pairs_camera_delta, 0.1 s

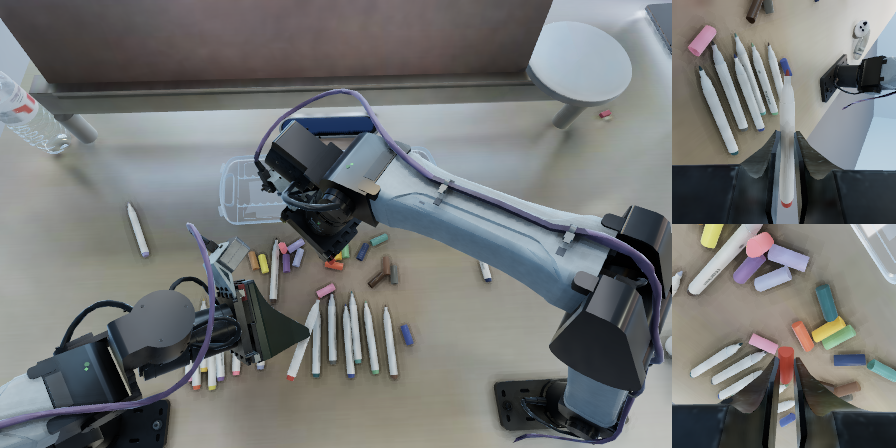R -19 44 596, -31 32 89, 62 -64 45, 11. L -54 148 510, 82 -17 55, 53 -12 -84, 11. Camera 646, 1 -35 -94

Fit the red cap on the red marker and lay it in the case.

R: position x=+2 y=-12 z=-35 rotation rx=-8.2 ry=-4.6 rz=+22.0 grip=-11 | L: position x=+16 y=+8 z=+1 rotation rx=-1.1 ry=+3.4 rz=+0.4 grip=-11
